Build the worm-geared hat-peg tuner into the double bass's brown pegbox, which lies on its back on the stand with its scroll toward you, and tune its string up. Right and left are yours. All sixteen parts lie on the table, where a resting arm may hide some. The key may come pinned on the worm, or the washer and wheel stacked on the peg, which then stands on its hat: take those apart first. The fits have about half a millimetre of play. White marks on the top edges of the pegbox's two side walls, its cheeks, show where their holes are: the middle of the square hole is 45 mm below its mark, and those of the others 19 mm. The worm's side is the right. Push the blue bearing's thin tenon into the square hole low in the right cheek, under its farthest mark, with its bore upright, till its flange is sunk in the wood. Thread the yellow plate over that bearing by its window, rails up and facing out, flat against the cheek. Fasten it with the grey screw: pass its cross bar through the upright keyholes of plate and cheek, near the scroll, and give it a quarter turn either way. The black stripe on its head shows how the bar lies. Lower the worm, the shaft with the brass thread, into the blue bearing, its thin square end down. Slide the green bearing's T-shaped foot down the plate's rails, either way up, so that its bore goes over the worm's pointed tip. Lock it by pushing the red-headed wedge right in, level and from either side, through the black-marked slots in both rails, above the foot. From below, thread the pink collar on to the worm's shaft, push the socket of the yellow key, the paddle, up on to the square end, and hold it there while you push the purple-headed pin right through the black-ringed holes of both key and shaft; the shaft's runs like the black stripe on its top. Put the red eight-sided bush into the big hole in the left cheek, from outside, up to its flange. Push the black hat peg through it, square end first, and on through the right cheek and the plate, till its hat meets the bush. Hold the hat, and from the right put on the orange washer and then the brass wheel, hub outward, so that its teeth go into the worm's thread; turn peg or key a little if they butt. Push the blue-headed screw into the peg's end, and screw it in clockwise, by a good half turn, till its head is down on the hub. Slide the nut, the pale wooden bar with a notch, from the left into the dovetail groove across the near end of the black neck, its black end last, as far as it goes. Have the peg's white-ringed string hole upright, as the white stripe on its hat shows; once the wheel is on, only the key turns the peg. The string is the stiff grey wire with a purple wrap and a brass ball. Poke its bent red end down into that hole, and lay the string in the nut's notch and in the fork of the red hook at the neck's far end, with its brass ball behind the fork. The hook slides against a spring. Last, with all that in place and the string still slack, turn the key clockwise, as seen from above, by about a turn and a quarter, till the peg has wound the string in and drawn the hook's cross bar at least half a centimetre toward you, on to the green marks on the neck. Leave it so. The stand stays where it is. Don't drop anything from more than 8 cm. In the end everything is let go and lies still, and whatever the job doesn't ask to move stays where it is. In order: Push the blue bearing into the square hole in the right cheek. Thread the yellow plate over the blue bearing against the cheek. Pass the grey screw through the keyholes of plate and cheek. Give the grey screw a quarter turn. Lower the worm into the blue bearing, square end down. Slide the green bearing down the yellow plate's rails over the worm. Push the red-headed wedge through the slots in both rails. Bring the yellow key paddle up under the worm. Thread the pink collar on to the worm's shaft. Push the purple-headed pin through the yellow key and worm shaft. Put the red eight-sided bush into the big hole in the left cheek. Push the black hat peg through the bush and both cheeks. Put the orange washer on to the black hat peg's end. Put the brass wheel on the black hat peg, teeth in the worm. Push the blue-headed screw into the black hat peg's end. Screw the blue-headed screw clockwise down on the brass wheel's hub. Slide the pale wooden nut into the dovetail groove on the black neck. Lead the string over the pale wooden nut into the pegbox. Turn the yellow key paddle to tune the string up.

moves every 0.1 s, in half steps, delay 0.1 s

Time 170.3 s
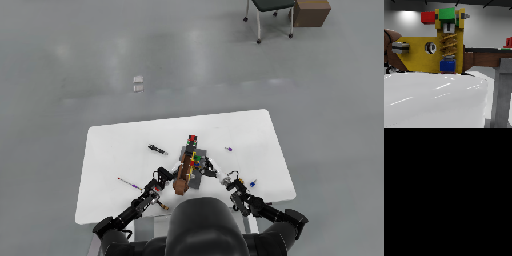C560 R497764347402480507507499600035e592743273 L491777347600502499501500600011e404748267

L502494501501502498493
L500492500503494500493
L501492498
L503494500
L503494500
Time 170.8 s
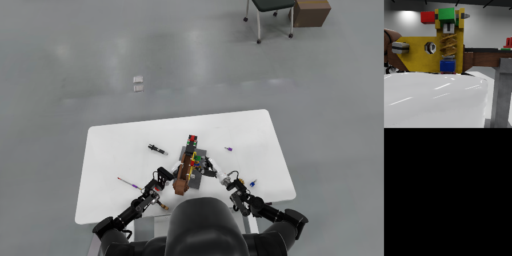C560 R497764347402480507507499600035e592743273 L491777347600502500500500600011e404748267

L503494500
L503494500
L503494500
L503494500
L503494500
L503494500
L503494500
L503494500
L503494500
L503494500
L506498499501502496493
L507504497500502493493
L506504499
L504502498
L502500497
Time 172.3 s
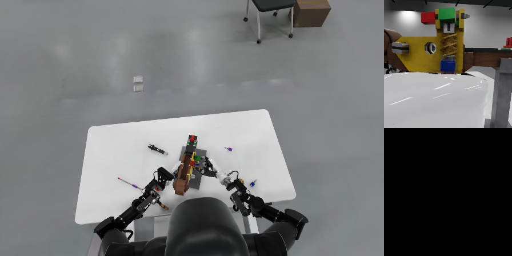C560 R497764347402480507507499600035e592743273 L492777347600499499501499600011e405749267

L502498497500500497493
L502496497
L502494497498502496493
L502494497
L501494498
L501494498
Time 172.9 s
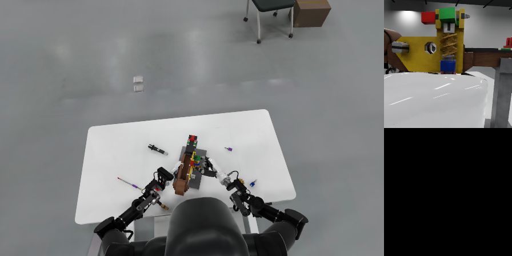C560 R497764347402480507507499600036e592743273 L492777347600498499501501600011e405749267

L501494498
L503494500
L503494500
L503494500
L503494500
L503494500
L503494500
L503494500
L503494500
L503494500
L502498501502506501493
L502502504502510504493
L500500500503500502493
L498500496502490501493
L499500494
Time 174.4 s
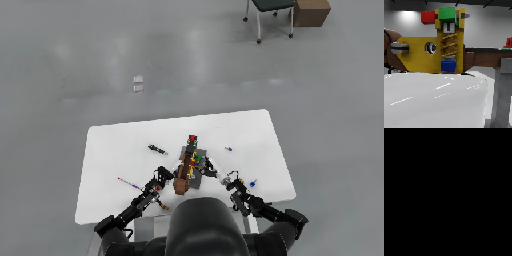C560 R497764347402480507507499600036e592743273 L492777348600500497503499600011e405748268

L502500497498502499493
hold
hold
hold
hold
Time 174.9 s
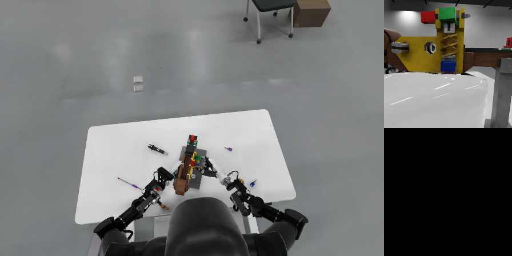C560 R497764347402480507507499600036e592743273 L492777347600499500500500600011e405749267

R517504500
R536506498
R544510500
R546512498
R528508498
